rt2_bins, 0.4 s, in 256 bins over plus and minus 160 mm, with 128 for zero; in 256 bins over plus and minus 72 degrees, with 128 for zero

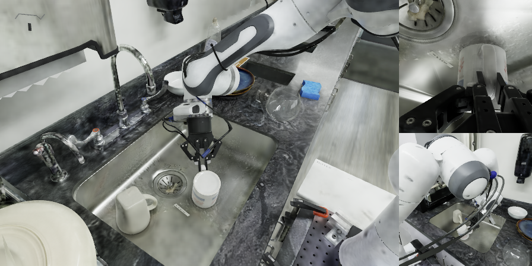R 483 5 -54, -44 40 -80, -69 -73 2, 16. Camera 194 451 545, 43 -62 -65, -80 -60 5

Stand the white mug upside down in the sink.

0 127 128 128 128 128 128 255
